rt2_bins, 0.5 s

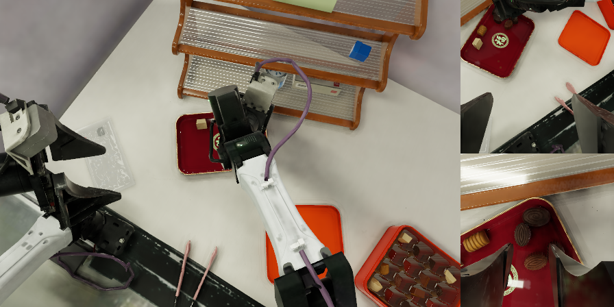R 412 97 74, 72 11 -68, 14 -99 -1, 38. L 135 213 319, 71 -56 -44, -50 -83 24, 86. Camera 150 -2 761, 23 14 -96, 51 -86 0

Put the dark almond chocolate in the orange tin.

0 130 133 122 129 128 129 144 128 128 128 128 128 128 0
